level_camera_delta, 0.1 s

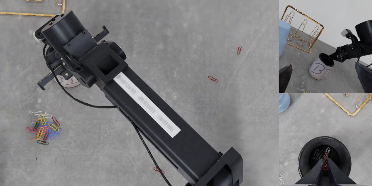R -109 751 288, -35 85 40, 73 -1 68, 6. L -257 647 66, 25 10 96, 81 -56 -15, 88. Camera 868, 6 96 27, 100 -6 0

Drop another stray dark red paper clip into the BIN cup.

R498499500500499501494 L500500500
